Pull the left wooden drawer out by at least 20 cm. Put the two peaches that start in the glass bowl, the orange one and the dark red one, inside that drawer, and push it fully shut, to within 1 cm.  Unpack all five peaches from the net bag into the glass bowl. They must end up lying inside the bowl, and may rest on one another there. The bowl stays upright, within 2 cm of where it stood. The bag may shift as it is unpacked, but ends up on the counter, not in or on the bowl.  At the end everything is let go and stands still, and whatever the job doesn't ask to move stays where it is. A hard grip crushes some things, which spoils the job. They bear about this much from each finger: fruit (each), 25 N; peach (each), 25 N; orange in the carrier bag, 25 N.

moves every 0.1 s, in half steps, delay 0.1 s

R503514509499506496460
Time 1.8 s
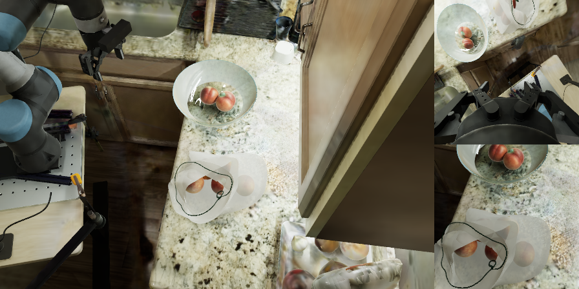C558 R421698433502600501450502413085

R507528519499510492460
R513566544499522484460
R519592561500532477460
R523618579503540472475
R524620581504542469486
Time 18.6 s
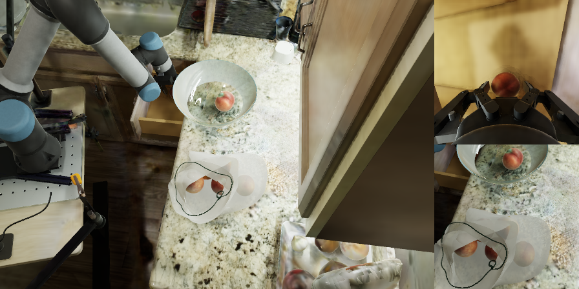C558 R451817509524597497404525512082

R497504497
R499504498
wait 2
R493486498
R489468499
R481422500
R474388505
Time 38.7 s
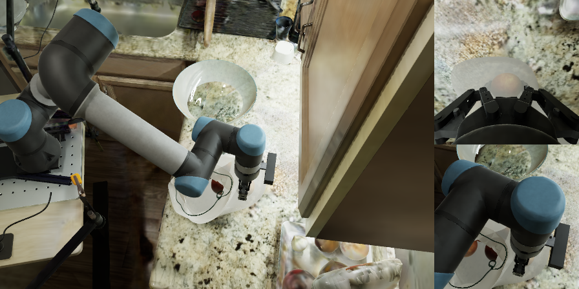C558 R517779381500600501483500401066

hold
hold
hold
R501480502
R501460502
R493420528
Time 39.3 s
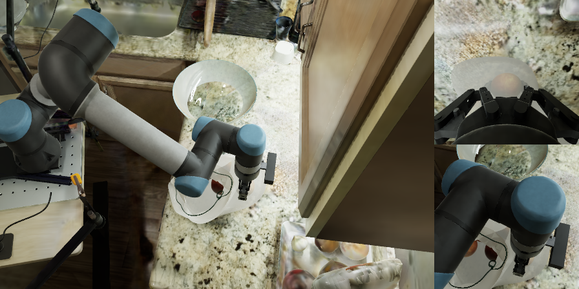C558 R517777381499600501484501401066

R487392553
R475384593
R469396612
R463412631
R462418636
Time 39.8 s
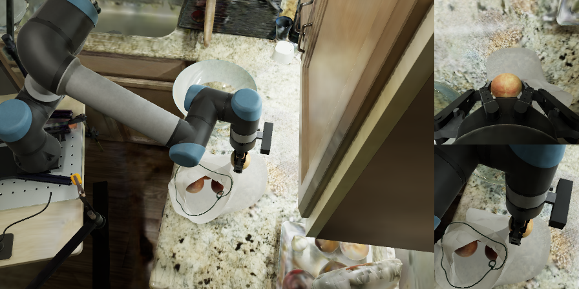C558 R511756400499600501483500401066

R460434643
R458446648
R457464650
R455474653
R455488653
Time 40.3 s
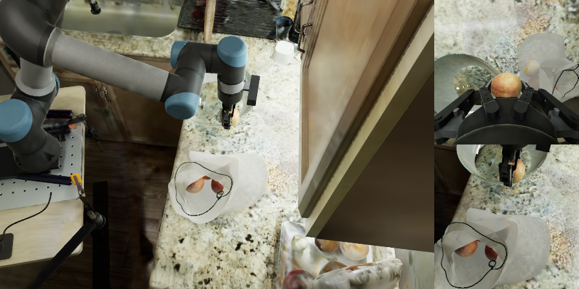C558 R502746433499600500483500401066

R454496654
R460502636
R465506618
R477504580
R483502555
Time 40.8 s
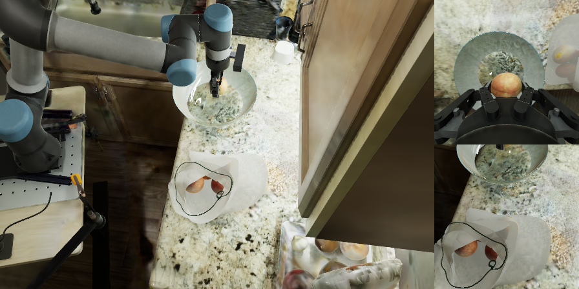C558 R495747459499600500484500401066

R494498525
R496498514
R499498504
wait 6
R500514500
R500528500
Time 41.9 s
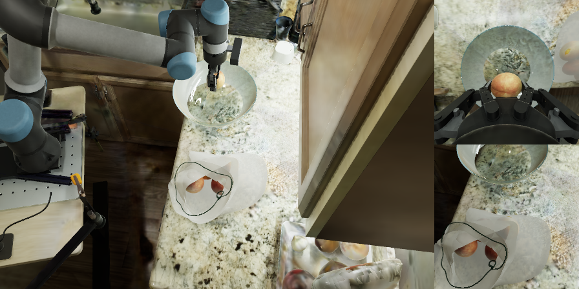C558 R493747464500600500484500401066

R500568500
R498598501
R498612501
R498602501
R498576501
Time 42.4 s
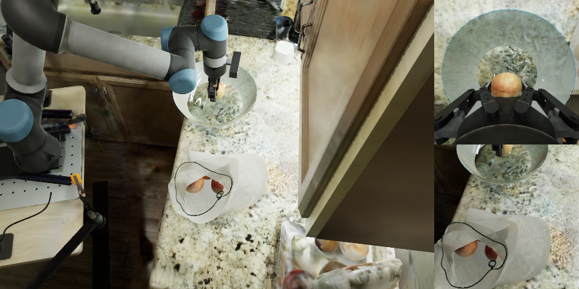C558 R493765464500600500484500401066

R498562501
R498544501
R497538499
R497524499498500501512
R497514499498500501512
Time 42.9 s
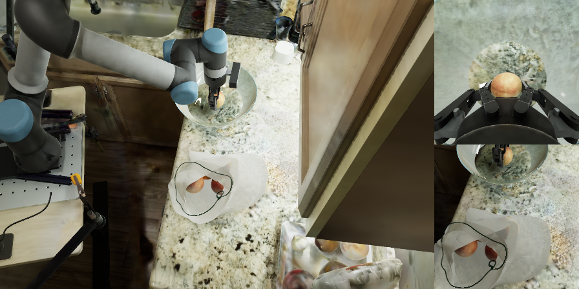C558 R493774464500600500484500401067

R497508499499500503511
R497508499
R497506499
R499504498
hold
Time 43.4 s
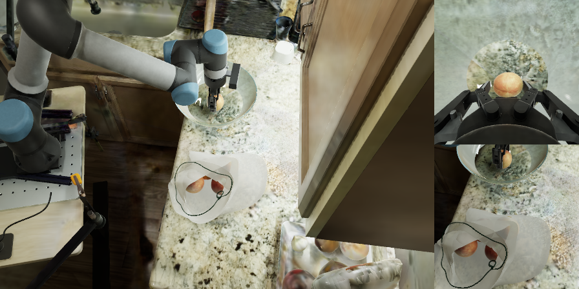C558 R493775464500600500484500401078

R499486498
R499468498
R503430472500508500500
R505404447499516498500
R510400406501530497500
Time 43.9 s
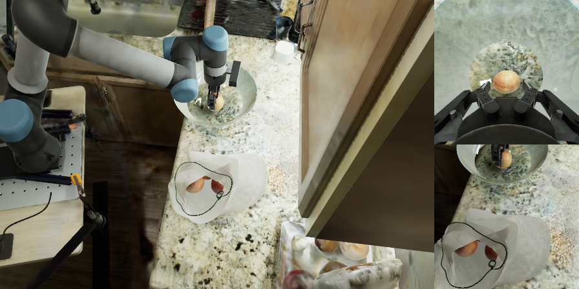C558 R493766460499600500480499402078

R511414384501538497500
R512432363499544498500
R511440361499544498500
R512458356499544498500
R512470352499544498500
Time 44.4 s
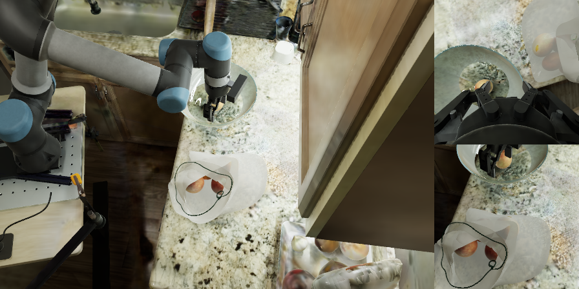C558 R495752432499600500450500413078

R512486350500544500500
R512494350500544500500
R513508354500544500500
R511518354499544498500
R511522373499538498500
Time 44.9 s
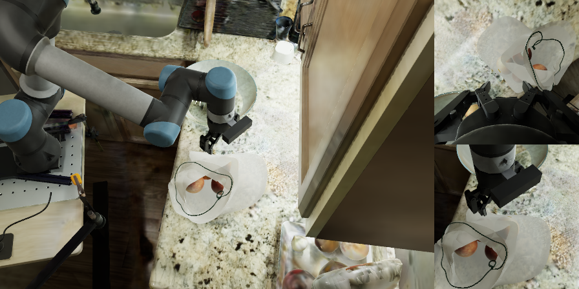C558 R498753399499600500424499435078

R508520389499532498500
R509514427500522500500
R506510449500516500500
R503504478500508500500
R501502489
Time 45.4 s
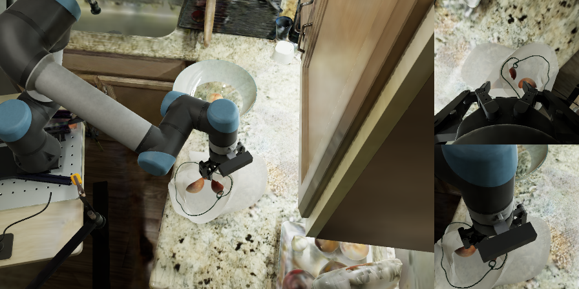C558 R499756383500600500414500449078

hold
hold
R501518497
R499538498
R497570499
R496588499
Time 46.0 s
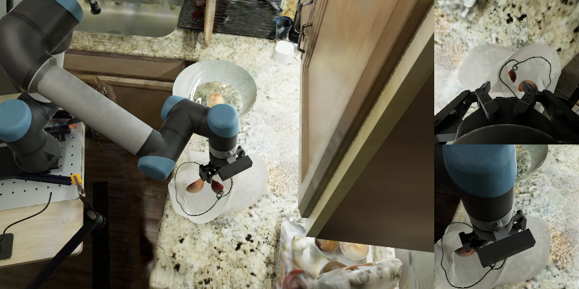C558 R499762382500600500414500450078

R497582499
R497562499
R497542499
R497538499
R498524501
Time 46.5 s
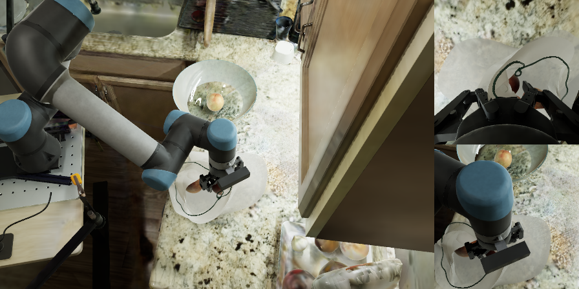C558 R498776382500600500414500450078

R498512501
R498502501500498500487
R498500501500498500487
R498498501500500500488
hold
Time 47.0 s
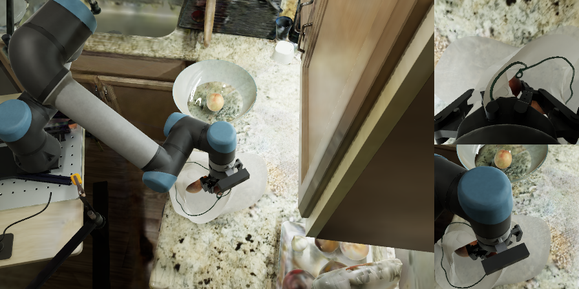C558 R498777382500600500414500449065

hold
hold
hold
R500482500
R500464500
R501424521
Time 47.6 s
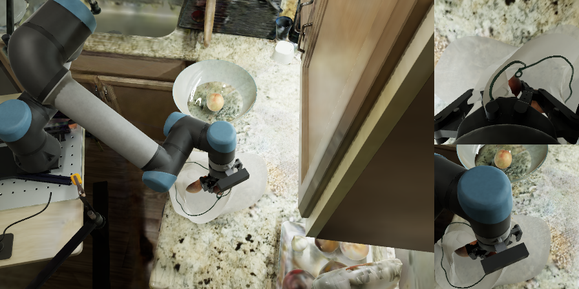C558 R498775382499600500414500450065

R500396542
R500382578
R500390599
R500406623
R500416629
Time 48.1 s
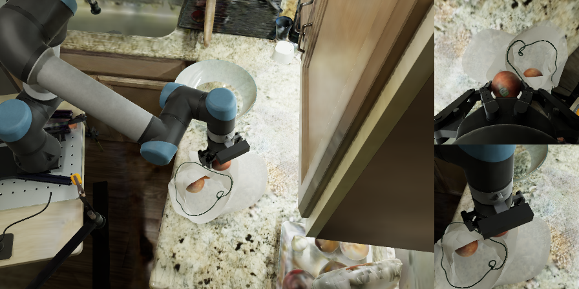C558 R497756396499600500414499450065

R498438640
R497452645
R496476649
R496486647
R498500630
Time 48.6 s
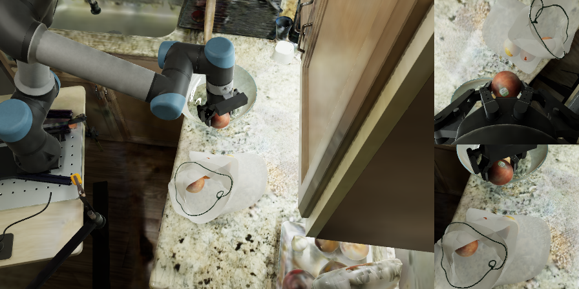C558 R496745431499600500414499450065

R499506613
R501510576
R502506554
R504502524
R504500511
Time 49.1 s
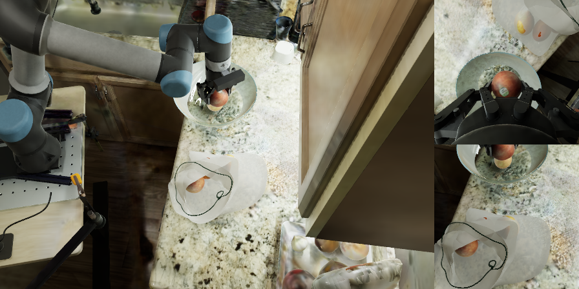C558 R495747447499600500414499450065

R505500502
R505500502
R505500502
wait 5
R500520500
R500538500
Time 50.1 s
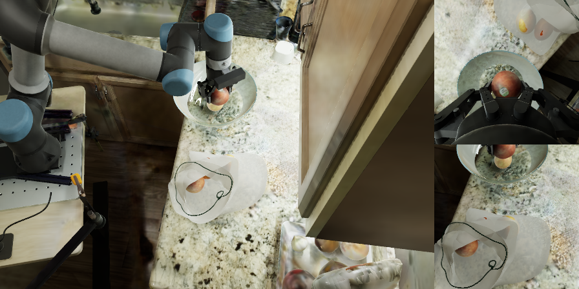C558 R496747448500600500414500450065

R499576503
R499600503
R497598503
R496574501
R496550501
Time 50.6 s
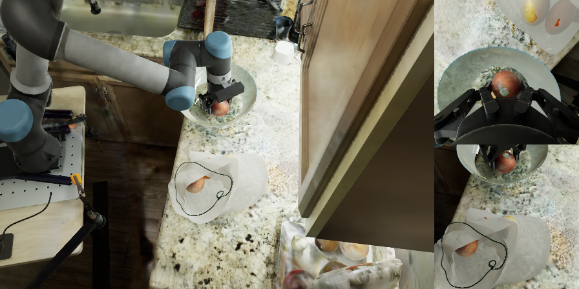C558 R496765448500600500414500450065

R497542499
R497524499501500502515
R496512499501500502515
R496504499501500502514
R497502499
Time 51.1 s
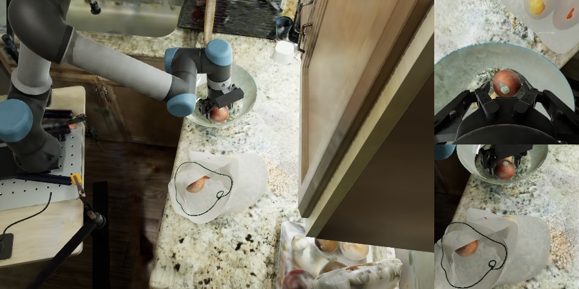C558 R496770448500600500414500450079

hold
hold
hold
R497486499
R497470499
R497428484500488500500
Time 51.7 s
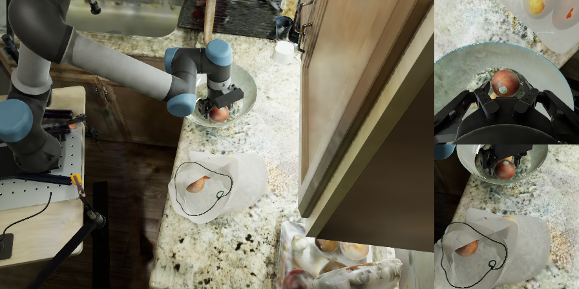C558 R495769448499600500414499450080

R495398468499476498500
R490400423499442498500
R482426388501418497500
R479462359501396497500
R475480354501394497500
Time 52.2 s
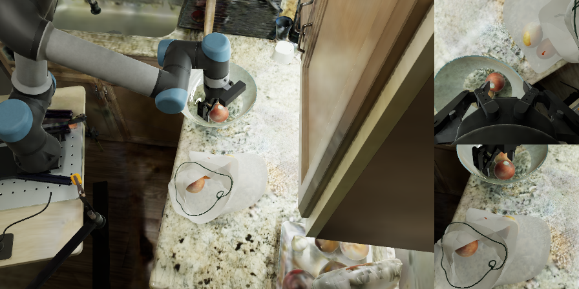C558 R492752431499600500446500416080

R476498356499392498500
R476504356500394500500
R480512376499406498500
R482514394499420498500
R489512432499448498500
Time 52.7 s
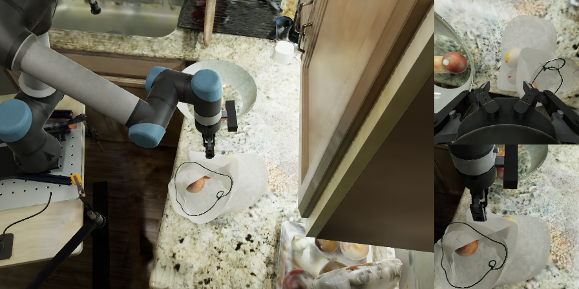C558 R488754403499600501515501401080

R493506454499466498500
R497502480500486500500
R499500490500494500500
hold
hold
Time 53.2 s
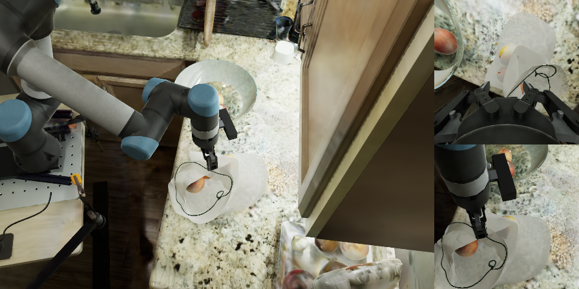C558 R487756396499600501535501406080

hold
R502510499501500502500
R502524499501500504500
R503554501503500509500
R503574501503500514500
R503576501503500514500
R503564501504500511500
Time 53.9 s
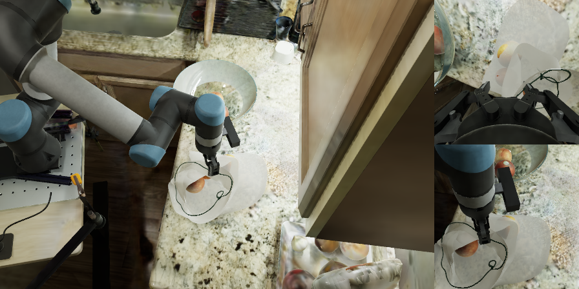C558 R487768395492600502535505406080

R501548502502500506500
R499540503
R497530503
R497528503
R499518503
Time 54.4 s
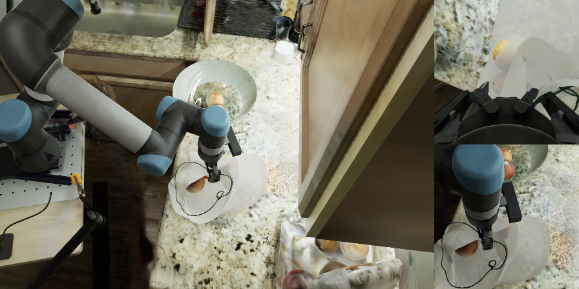C558 R487776396490599503534507406080

R499510503
R501500502501500502487
R501500502501500502487
R501500502500500500488
hold
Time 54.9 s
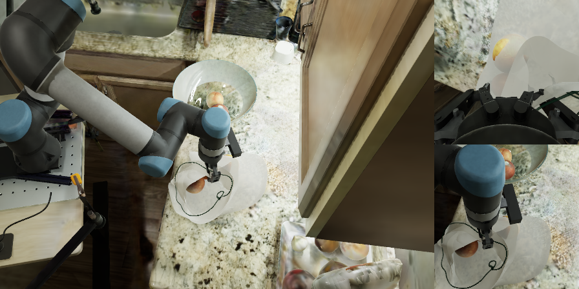C558 R487777396489599504534507406067

hold
hold
hold
R500482500
R502466499
R506422511
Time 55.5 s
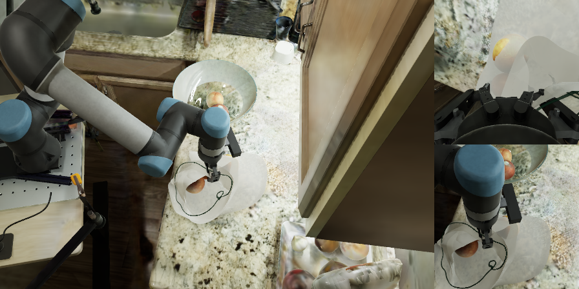C558 R487776396489599503534507406067

R509390520
R506372555499504496500
R498380581498508494500
R490402613497512492500
R485418623497512491500
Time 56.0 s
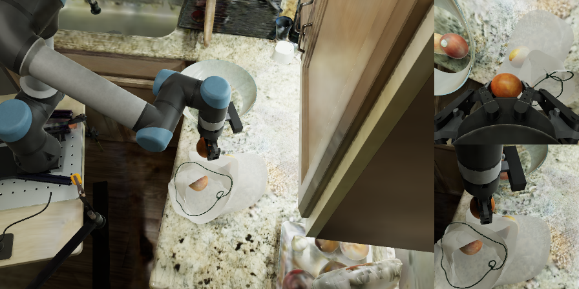C558 R487754407490599503531506405067

R484444637497510491500
R481460642497510491500
R483482646497510492500
R481494646497512492500
R482504627497510492500
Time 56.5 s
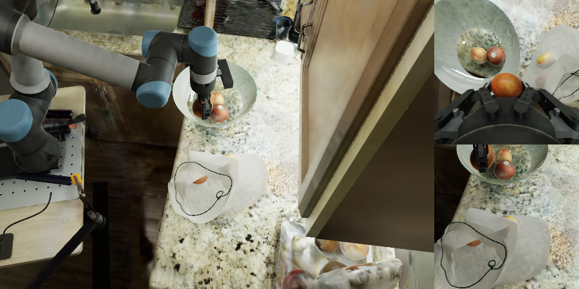C558 R483745438496600501523502403067

R484508607497508492500
R491506571498506494500
R495504548
R498500520
R501500508
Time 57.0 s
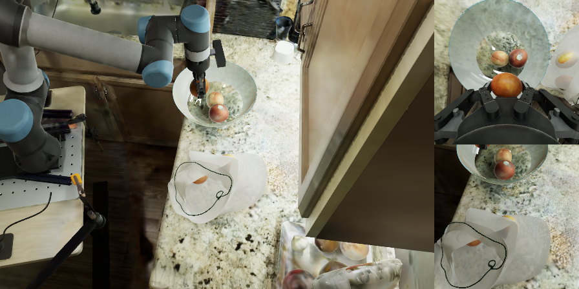C558 R480747457499600500518500402067

hold
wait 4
R501516497
R502536495
R502572493
R502594489
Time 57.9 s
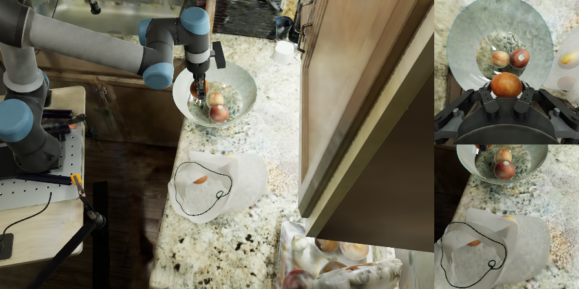C558 R480751457500600500518500402067

R501592489
R499572492
R499548496
R499540496
R499524496500500500516
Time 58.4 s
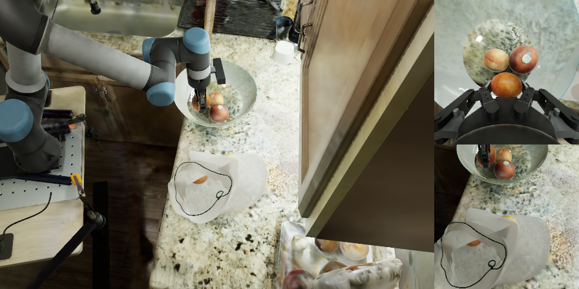C558 R481767456500600500518500402067

R499512496500500500516
R499504496500500500514
hold
hold
hold
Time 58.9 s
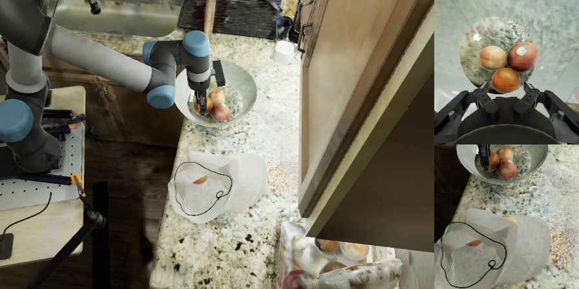C558 R481769456501600500519500402083

R499484498
R499466498
R514432468500484500500
R527410438500468500500
R546414395500446500500
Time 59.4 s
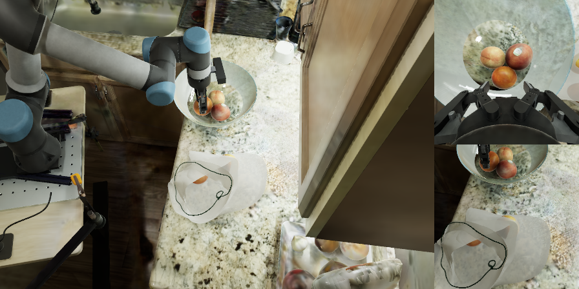C558 R482762453500600500524500403083

R553434378500438500500
R560458361500430500500
R560466361500428500500
R561488358500426500500
R561500358500424500500
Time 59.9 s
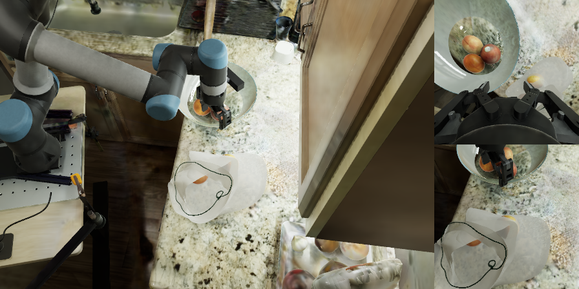C558 R494750425500600500568500427083

R553524378500434500500
R544534396500442500500
R528536433500462500500
R519526456500474500500
R509512484500490500500
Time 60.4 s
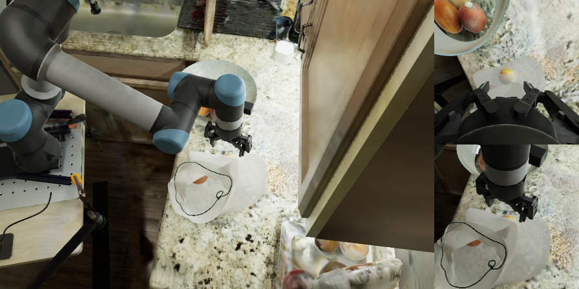C558 R504755401500600500593500464083

R506506492
hold
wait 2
R500514500
R500526500
R500556500
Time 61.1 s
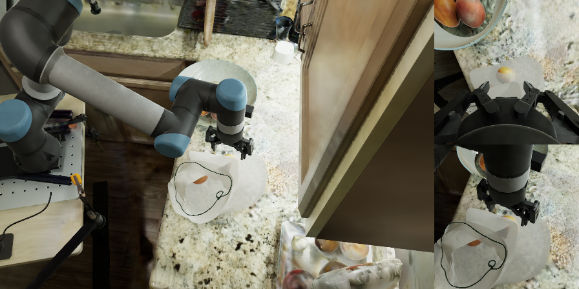C558 R504758400500600500594500467083

R500576500
R498578501
R498564501
R498548501
R498542501
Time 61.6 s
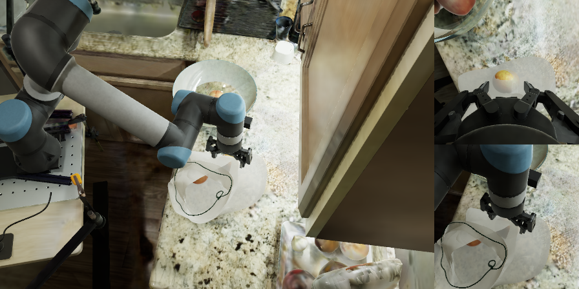C558 R505772400500600500594500467083

R498532501
R498528501
R498518501
R498510501
R498502501500500500487
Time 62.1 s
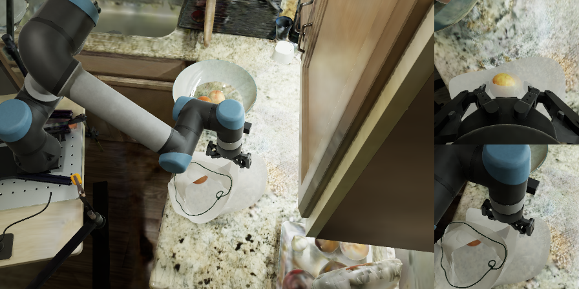C558 R505777400500600500594500467083

R498500501500500500487
R498500501500500500489
hold
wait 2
R500482500
R500466500
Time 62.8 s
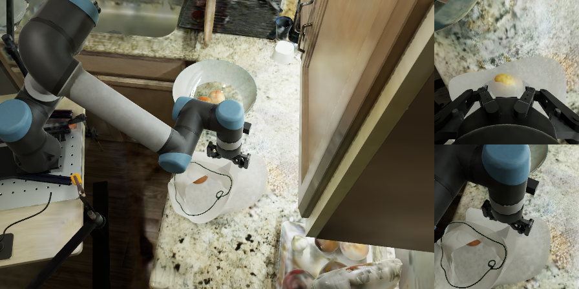C558 R504777400500600500594500467070

R502428518
R504400535500502500500
R505382568500506500500
R505384589499508498500
R506394610499508498500
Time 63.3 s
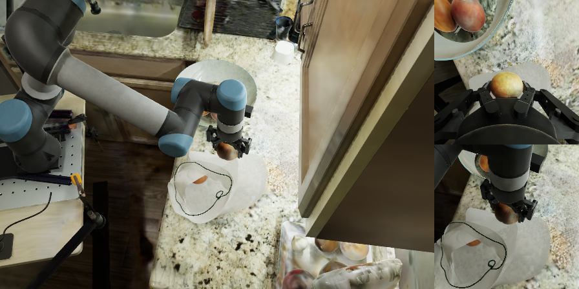C558 R504761407499600500593501464070

R506400614499508498500
R505418625499508498500
R506432633499510498500
R507458642499510498500
R506474646501510497500
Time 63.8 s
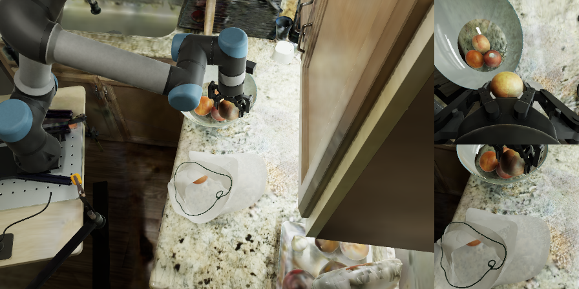C558 R505743435499600500591501458070

R504502647501508497500
R503516645500508500500
R504526623500506500500
R504528604500506500500
R503522569
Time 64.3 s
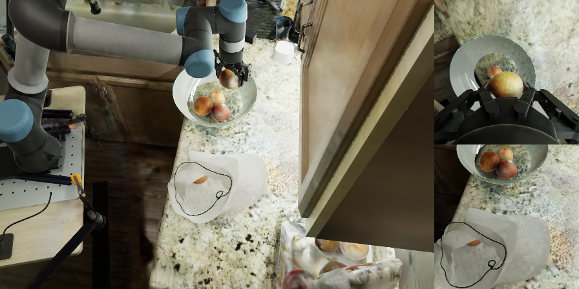C558 R506745466500600500588500452070

R502514550
R503504522
R504502511
R504500505
R504500505
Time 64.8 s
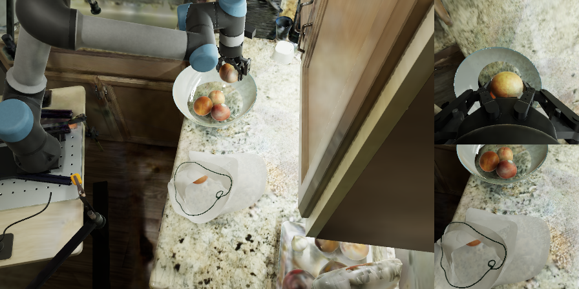C558 R506747472500600500587500451070

hold
hold
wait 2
R499518504
R501534508
R503568514
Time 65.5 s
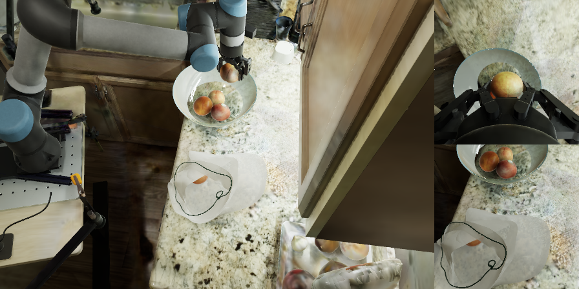C558 R506748473500600500587500451070

R505588520
R503588516
R499568511
R497546503
R496538501
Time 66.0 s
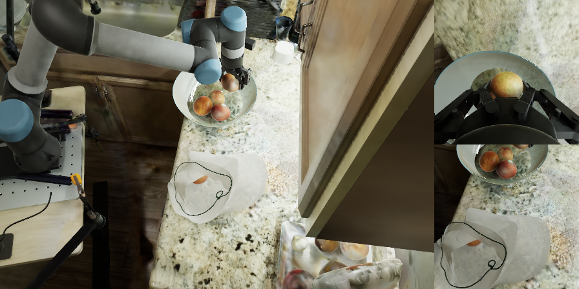C558 R507764476500600500587500451070

R497522499501502502512
R497512499501502502512
R497504499500500500510
R497504499
R497504499
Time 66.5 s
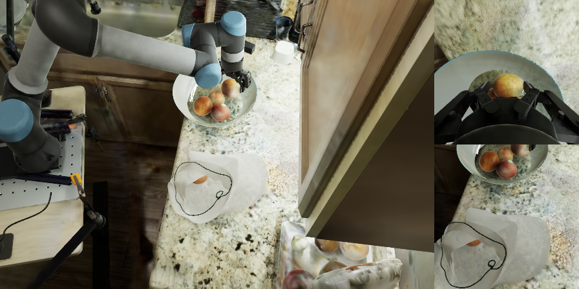C558 R507768476500600500587500451082

hold
R497482499
R497466499
R490436470500484500500
R484418440500468500500
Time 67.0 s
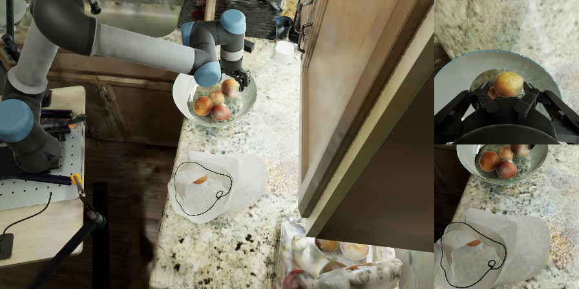C558 R506764475500600500588500452082

R470426396500444500494
R463448375500432500494
R457472358500422500495
R459478357499422498500
R459488356501422497500
